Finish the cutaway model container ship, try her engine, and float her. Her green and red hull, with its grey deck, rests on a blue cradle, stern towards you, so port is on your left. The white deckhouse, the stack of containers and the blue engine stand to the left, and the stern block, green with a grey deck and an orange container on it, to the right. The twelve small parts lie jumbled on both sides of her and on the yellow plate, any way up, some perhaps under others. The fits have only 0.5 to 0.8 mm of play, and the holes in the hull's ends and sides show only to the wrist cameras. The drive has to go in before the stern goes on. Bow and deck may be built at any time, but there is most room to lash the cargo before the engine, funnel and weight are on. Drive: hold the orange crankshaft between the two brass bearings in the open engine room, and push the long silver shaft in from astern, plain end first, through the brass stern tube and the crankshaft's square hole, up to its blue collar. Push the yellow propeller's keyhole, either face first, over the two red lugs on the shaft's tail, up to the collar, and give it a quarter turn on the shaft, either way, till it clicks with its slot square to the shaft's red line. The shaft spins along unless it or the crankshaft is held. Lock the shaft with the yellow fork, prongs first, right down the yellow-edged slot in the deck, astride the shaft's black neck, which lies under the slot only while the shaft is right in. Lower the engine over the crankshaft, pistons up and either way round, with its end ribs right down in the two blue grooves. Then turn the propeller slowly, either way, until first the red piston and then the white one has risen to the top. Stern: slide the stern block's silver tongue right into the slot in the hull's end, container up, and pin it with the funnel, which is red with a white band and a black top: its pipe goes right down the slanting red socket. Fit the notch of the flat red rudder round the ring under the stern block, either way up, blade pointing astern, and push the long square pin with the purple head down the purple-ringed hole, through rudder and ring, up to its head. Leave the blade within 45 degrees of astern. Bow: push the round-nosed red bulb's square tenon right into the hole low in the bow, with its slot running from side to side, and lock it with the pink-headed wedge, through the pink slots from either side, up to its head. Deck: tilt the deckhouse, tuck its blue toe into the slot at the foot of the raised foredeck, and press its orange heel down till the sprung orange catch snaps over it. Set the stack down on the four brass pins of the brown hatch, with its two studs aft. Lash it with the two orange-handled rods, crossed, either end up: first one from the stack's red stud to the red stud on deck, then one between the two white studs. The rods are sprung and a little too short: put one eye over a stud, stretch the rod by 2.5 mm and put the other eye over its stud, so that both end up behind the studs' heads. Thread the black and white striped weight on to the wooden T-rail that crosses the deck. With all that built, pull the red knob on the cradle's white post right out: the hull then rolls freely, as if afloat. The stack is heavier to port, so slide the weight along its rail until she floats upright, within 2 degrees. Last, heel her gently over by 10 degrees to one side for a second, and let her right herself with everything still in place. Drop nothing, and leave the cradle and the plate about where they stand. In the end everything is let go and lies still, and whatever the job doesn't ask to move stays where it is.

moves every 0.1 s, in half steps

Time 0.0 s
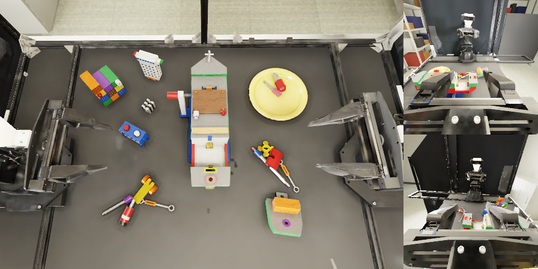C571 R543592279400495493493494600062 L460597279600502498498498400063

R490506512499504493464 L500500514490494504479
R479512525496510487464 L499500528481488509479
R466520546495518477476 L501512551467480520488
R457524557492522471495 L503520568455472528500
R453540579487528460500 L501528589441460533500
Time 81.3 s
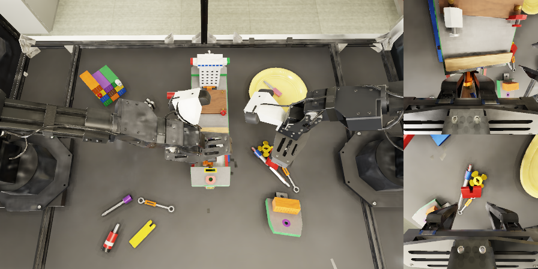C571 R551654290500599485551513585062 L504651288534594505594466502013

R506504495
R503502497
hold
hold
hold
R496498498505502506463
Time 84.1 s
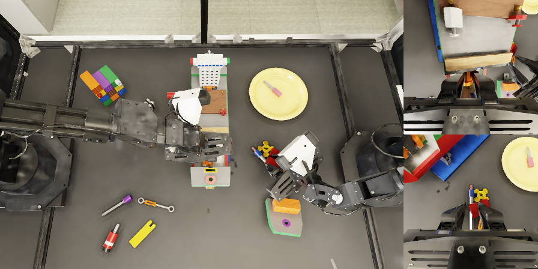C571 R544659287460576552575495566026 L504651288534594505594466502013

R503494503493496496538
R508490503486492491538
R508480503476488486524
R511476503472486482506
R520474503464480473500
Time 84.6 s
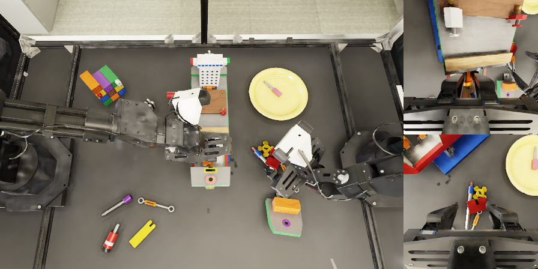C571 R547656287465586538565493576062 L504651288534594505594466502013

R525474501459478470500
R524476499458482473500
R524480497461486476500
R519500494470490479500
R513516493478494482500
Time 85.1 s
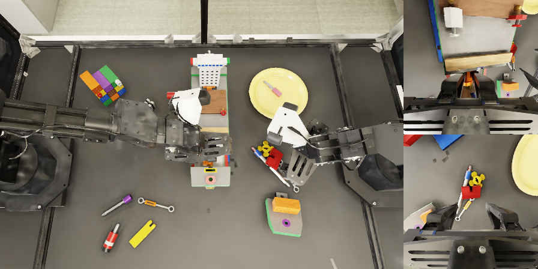C571 R554654287483598511550499587062 L504651288534594505594466502013

R503516494486498491500
R496508498494502497500
R492498500
R490498501
R490498501
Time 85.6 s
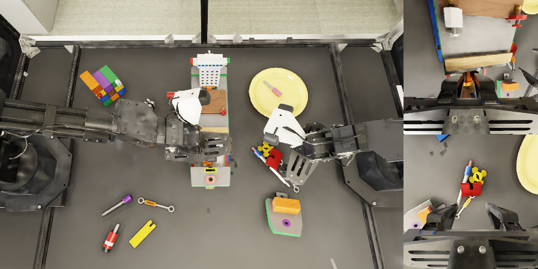C571 R555656287486599508549500587062 L504651288534594505594466502013

R490496501
R493496501
R496498501
hold
hold
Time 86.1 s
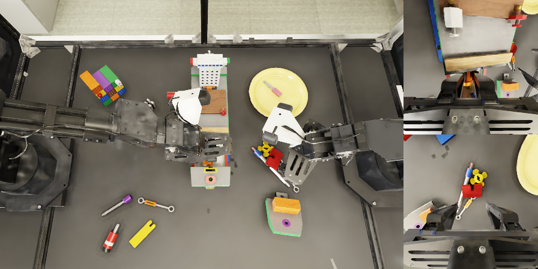C571 R553655287485599508549501587062 L504651288534594505594466502013

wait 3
R493512507482496492500
R484524512467494485500
R482538516464498482500
R483548508467498485500
R493546496479498492500
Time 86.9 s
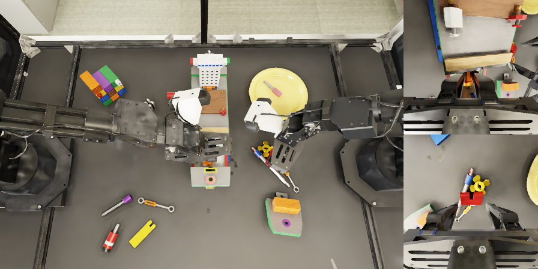C571 R550662290495599487547513587062 L504651288534594505594466502013

R500538492490498495500
R500524492
R502516493500498500500
R502512493
R504510493
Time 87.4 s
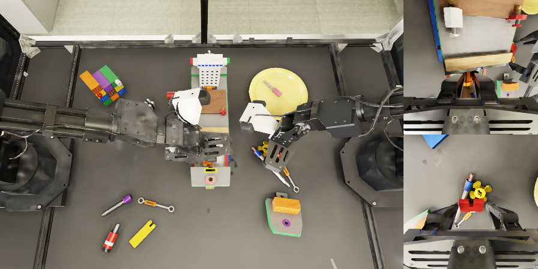C571 R549667290495599485547515587062 L504651288534594505594466502013

R507508493
R509506492
R509502492
R509502492
R509502492
R509502492
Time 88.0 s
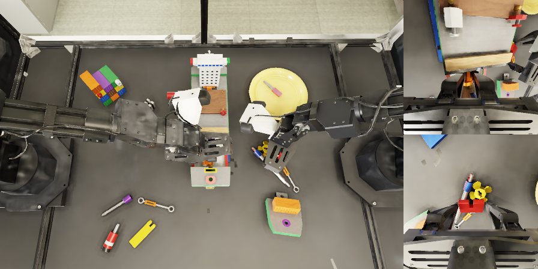C571 R549667290495599485548515587062 L504651288534594505594466502013

R506502495
R504500496
hold
hold
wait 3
R500498500500500500460
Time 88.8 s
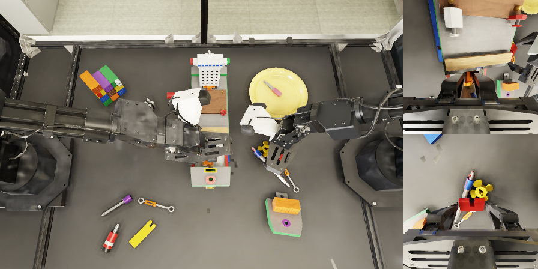C571 R550668289496599485547515587056 L504651288534594505594466502013

R500500500499500499460
R499498501500500500460
R497498503500500500460
R497500503500500500460
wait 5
R501482499501502501490
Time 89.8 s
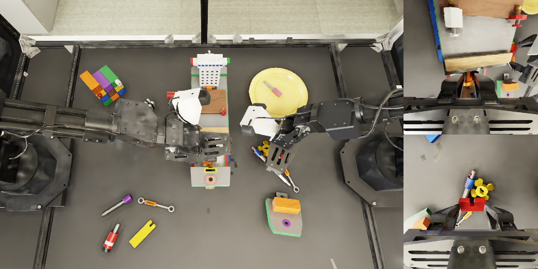C571 R550667289497599484547515587051 L504651288534594505594466502013

R507466496501506501490
R526456481500512500490
R544458468499516496490
R570464437497524491490
R586468414496530487490
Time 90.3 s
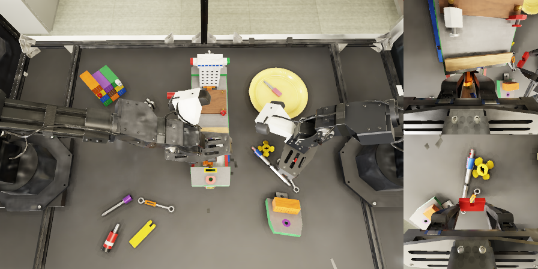C571 R557658282496599484559515579051 L504651288534594505594466502013

R584478388496536484490
R578488375495538483490
R561498363495538483490
R547502360495538483490
R533512357495538483490
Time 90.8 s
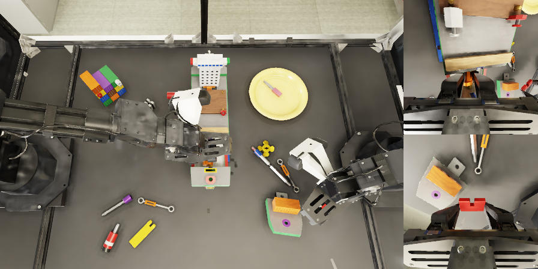C571 R570655253502598479583510555051 L504651288534594505594466502013

R519520356495538483490
R503526366495534486490
R493530378496530487490
R485532399499524490490
R482534416499520493490
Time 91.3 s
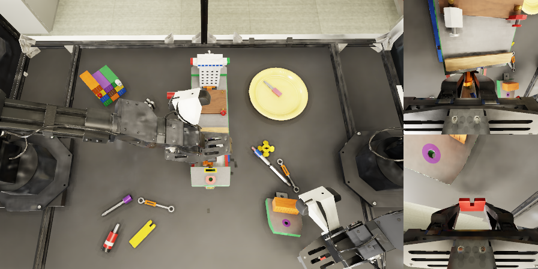C571 R569660226506597475594503533051 L504651288534594505594466502013

R489536444499514493490
R498540466502510493490
R502532484503506494490
R503522489
R503514494
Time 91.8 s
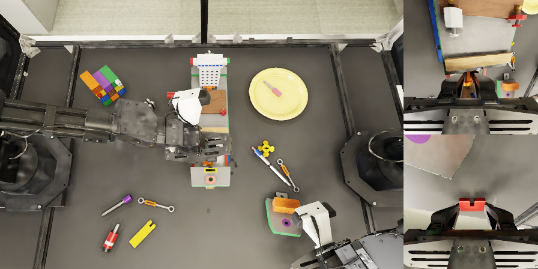C571 R568666220508596475596500528051 L504651288534594505594466502013

R504514496
R503510497
R504508499
R504504499
R503504500
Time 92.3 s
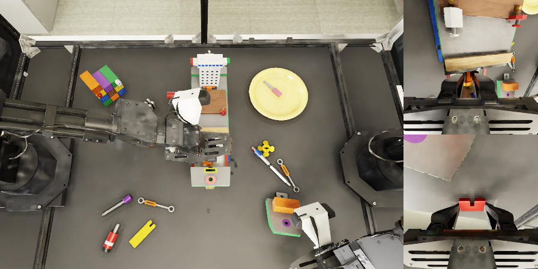C571 R568667219508596475596499527051 L504651288534594505594466502013

R503502500
hold
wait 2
R500500500500500500514
R500500500500500500512
R500500500500500500510
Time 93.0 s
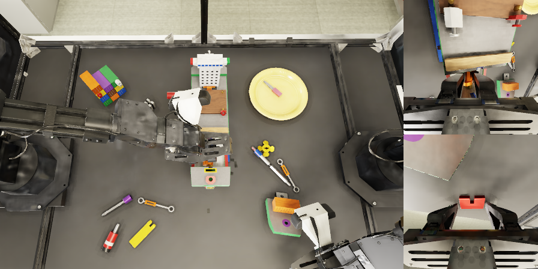C571 R568668219508597475596499528061 L504651288534594505594466502013

hold
R496486504500502500500
R491472508499504501500
R490458515
R484446518500504503500
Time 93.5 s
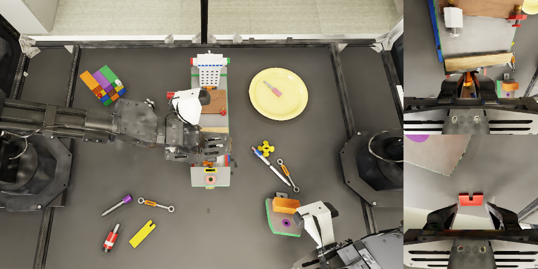C571 R568664220508597475596499527061 L504651288534594505594466502013

R479432530503508503500
R477420540506512503500
R467406567513520505485
R457398586520526506485
R448416614525532507491
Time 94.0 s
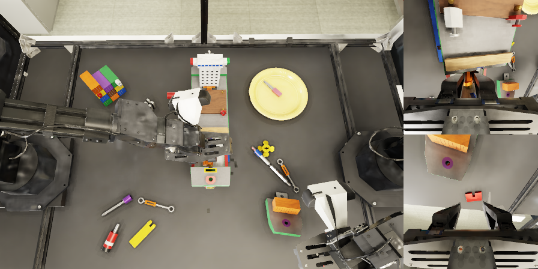C571 R563647232505599483599498514047 L504651288534594505594466502013

R445440631529536508500
R452492630530538505500
R463534622530534502500
R474560595524526499500
R482570574517518498500
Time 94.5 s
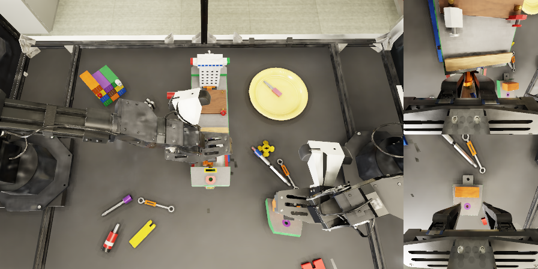C571 R553648256500600502599500490047 L504651288534594505594466502013

R487558542510510499500
R488544522504504502500
R495528513
R501516510
R502514511
